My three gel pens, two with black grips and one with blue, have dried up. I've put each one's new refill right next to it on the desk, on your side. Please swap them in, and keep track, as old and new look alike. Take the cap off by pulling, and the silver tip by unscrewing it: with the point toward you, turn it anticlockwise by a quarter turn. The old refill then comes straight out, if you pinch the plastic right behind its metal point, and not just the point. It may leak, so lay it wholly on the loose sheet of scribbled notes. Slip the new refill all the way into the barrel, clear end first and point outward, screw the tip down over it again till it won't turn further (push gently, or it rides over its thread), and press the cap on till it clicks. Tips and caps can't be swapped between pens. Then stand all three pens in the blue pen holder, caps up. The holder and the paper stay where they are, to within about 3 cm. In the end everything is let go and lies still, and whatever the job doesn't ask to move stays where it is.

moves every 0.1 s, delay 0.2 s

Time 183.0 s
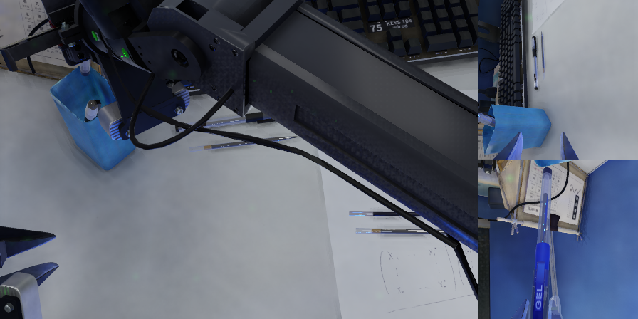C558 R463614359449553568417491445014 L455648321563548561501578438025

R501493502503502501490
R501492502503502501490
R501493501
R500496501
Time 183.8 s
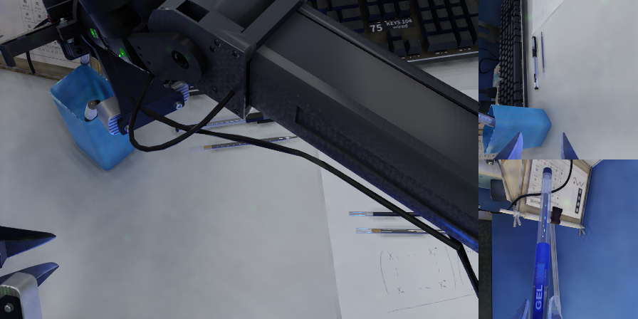C558 R463613360450551570416492446014 L455648321563548561501578438025

R499511501
R498523502499500500490
R497534503498499499490
R497537505497499499490
R496538508497498499490
R494541509496498499490
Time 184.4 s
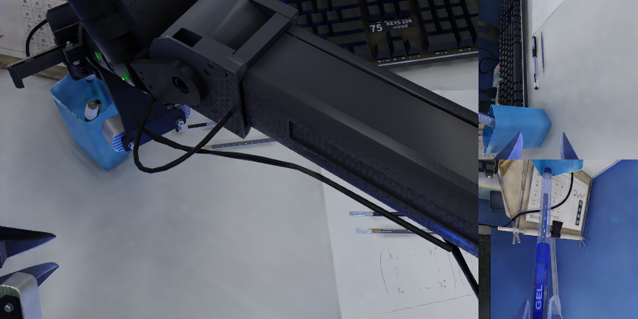C558 R463621360450552569417493445014 L455648321563548561501578438025

R495539507495498498490
R495539507493496497490
R494539509492495496490
R496531506493496496490
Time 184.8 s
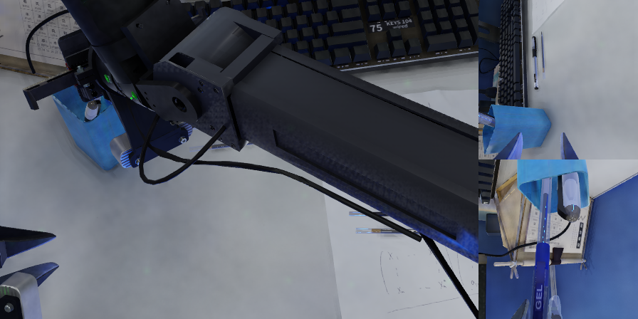C558 R460634363449556566418491444014 L455648321563548561501578438025

R499528503494497496490
R498524503495497497490
R498521502495497498490
R501518501496499497490
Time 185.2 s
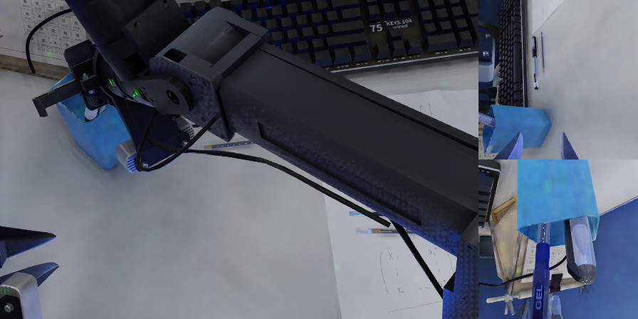C558 R459642366448560561420490441014 L455648321563548561501578438025

R501510500497499498515
R501507499498499499515
R501509499498499499512
R502509499
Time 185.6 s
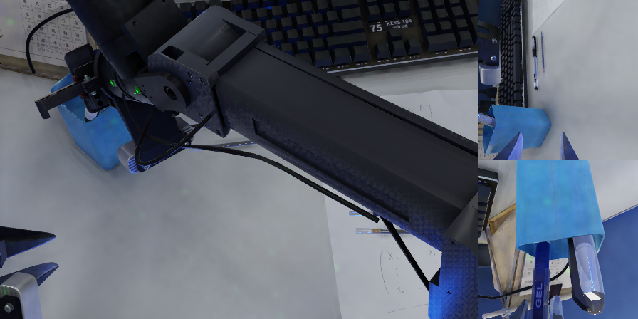C558 R459644367448562559420490441021 L455648321563548561501578438025

R502508499
R501507499
R500504500
R506490493
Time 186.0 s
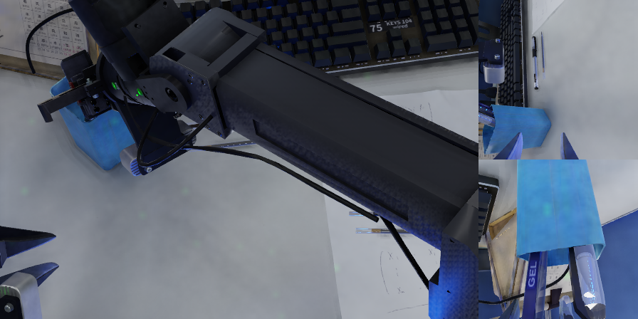C558 R459646366448563558420489440027 L455648321563548561501578438025

R512477487
R513471487 L501500500
R512474491498503503500
R513488494494505503500
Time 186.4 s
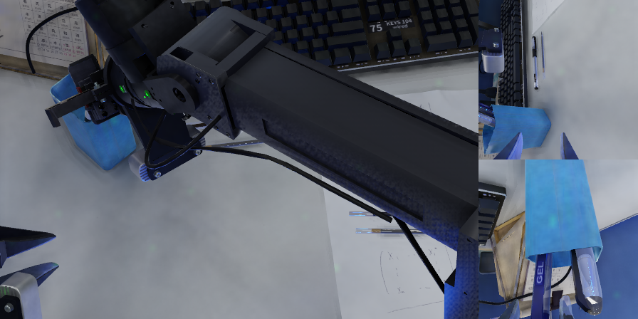C558 R462643364449565557421490440027 L455648321563548561501578438025

R516503499488508505500 L500500501
R518507504485511508500
R517509505484511508500 L500500502
R517509506485512508500 L501500501
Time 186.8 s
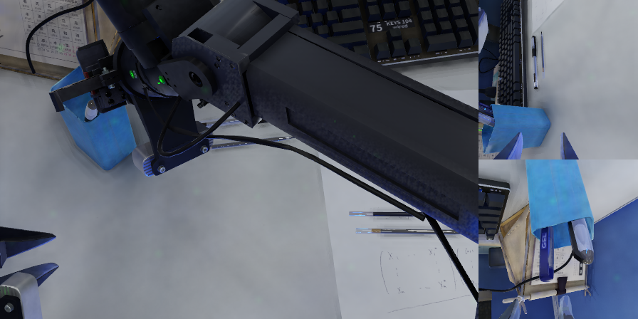C558 R466640362449566554418481446027 L455649321563548561501578438025

R515509505485512508500
R515510505485512508500 L501500501
R513512502484511508500
R514514503484511507500
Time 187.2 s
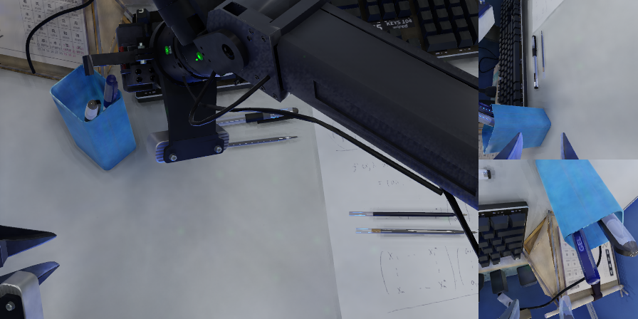C558 R473643365450571550414465464027 L455649321563548561501578438025

R514515503484511506500 L501501500
R514515502484511506500
R514511502484512507500 L501501501
R514510502484512507500
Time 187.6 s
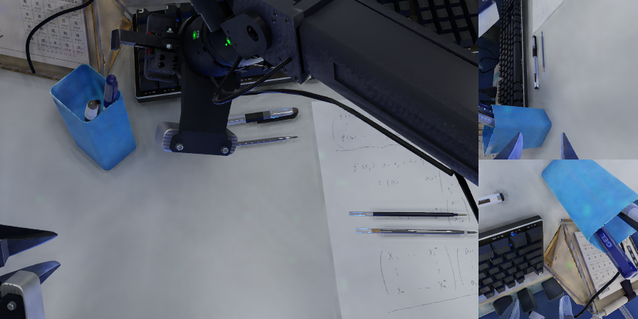C558 R478647367450575544414453483027 L455649321563548561501578438025

R514511501484512507500
R513511501484512507500
R513511501484512506500 L501501500499500501500
R513512500484513506500
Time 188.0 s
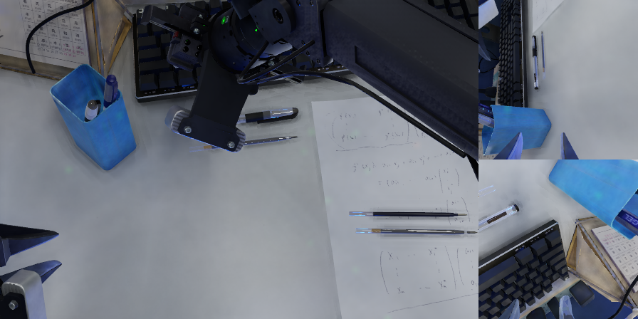C558 R483650369450577539417444505027 L455649322563548561501578438025

R513510499484513506500 L500501501
R513509499484513507500
R514510499484512506500 L501499501
R513510498484512506500 L501498501
